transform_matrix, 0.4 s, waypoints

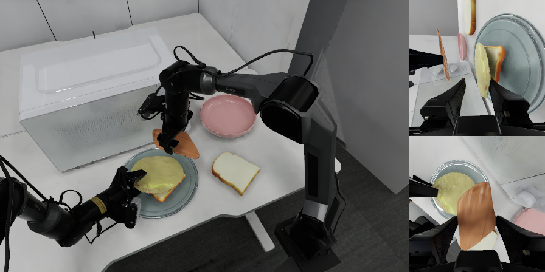R 350 -92 145, 5 9 -99, 74 -68 -3, 82. L 299 36 76, 49 -78 -40, -22 33 -92, 47. Camera -112 21 727, 58 -26 -77, -40 -92 0
right matrix: 0.676 0.735 0.049 0.350 0.730 -0.677 0.092 -0.092 0.101 -0.026 -0.995 0.145; gripper: 0.082
left matrix: -0.845 -0.220 0.488 0.299 -0.535 0.331 -0.777 0.036 0.009 -0.918 -0.397 0.076; gripper: 0.047

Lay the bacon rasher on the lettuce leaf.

right matrix: 0.676 0.735 0.048 0.350 0.730 -0.678 0.093 -0.092 0.101 -0.028 -0.995 0.145; gripper: 0.079
left matrix: -0.842 -0.248 0.479 0.304 -0.540 0.371 -0.756 0.031 0.010 -0.895 -0.446 0.068; gripper: 0.100
